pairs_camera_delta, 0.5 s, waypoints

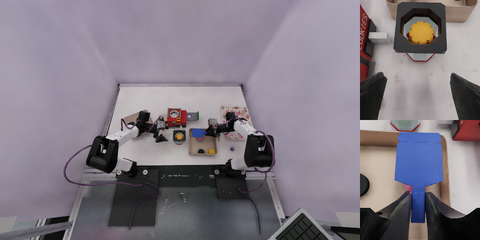R 179 86 939, -88 17 44, 5 -89 45, 16. L -86 91 922, 91 20 36, 1 86 -51, 86. Camera 945, 1 -51 -86

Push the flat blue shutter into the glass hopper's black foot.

R: position x=-9 y=+20 z=-4 rotation rx=-4.1 ry=-2.9 rz=-0.7 grip=-16 | L: position x=+2 y=+2 z=-5 rotation rx=-1.0 ry=+1.7 rz=+0.8 grip=+1
